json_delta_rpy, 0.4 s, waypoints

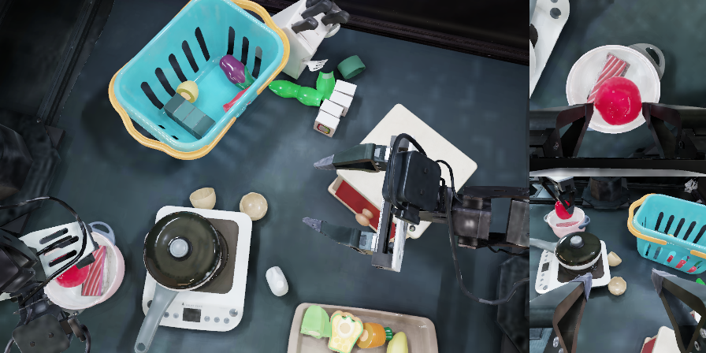R 37 -56 202, 0 93 -38, 100 2 5, 62. L -119 262 86, 0 1 -100, -66 75 1, 51. Camera -102 -25 706, 27 7 -96, 24 -97 0

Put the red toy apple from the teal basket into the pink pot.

{"right": {"position": {"x": -0.1, "y": -0.1, "z": -0.1}}, "left": {"position": {"x": 2.0, "y": 1.8, "z": -12.3}, "rotation": {"roll": 0.3, "pitch": -0.1, "yaw": -0.1}, "grip": 0.16}}
